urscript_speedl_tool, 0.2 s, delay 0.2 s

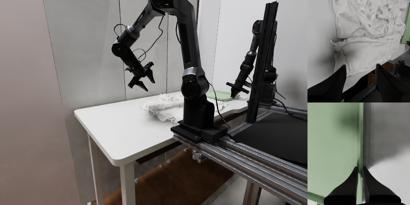R 586 255 1079, -18 96 22, 57 28 -77, 8. L -24 117 741, 51 78 37, 62 -63 47, 50. Camera 279, 0 27 96, 100 0 0

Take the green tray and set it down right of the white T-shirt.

speedl(in_tool([-0.005, -0.004, -0.014, 0.00, -0.05, -0.03]), a=5) # right
rq_move(199) # right
speedl(in_tool([0.000, 0.000, 0.000, 0.00, 0.00, 0.00]), a=5) # left
rq_move(127) # left
